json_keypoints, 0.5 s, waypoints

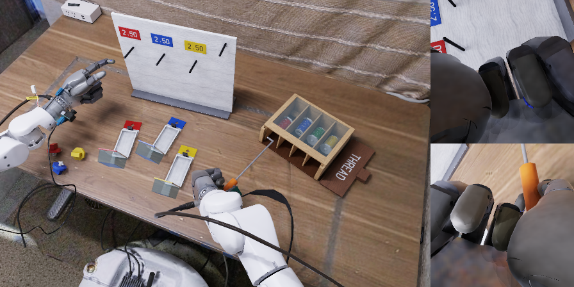R 467 -226 63, 58 -40 -71, -34 -91 24, 19, tips -12 -153 232, -9 -175 232, 4 -138 136, 28 -137 128, 37 -151 114. L 664 208 173, 40 -90 16, 84 29 -47, 95, tips -67 117 222, -70 226 219, -24 140 125, -1 144 121, 16 150 113. Camera 84 -330 901, 52 18 -84, 33 -94 0
{"right": {"points": [397.7, -178.6, 148.4, 473.9, -208.7, 58.6, 461.0, -243.8, 67.7], "thumb": [-11.9, -153.1, 232.3], "index": [-8.7, -175.2, 232.0], "middle": [3.6, -138.4, 135.9], "ring": [28.3, -136.7, 127.7], "little": [36.5, -150.9, 113.9]}, "left": {"points": [615.7, 316.6, 153.6, 712.0, 225.0, 146.3, 615.7, 191.8, 199.8], "thumb": [-67.5, 117.3, 221.6], "index": [-70.0, 226.4, 219.2], "middle": [-24.3, 140.5, 124.6], "ring": [-0.7, 144.1, 121.2], "little": [16.1, 150.4, 113.2]}}

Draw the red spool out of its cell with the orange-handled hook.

{"right": {"points": [397.6, -169.5, 143.5, 470.2, -212.7, 57.7, 463.5, -230.6, 63.3], "thumb": [-11.9, -153.0, 232.4]}}
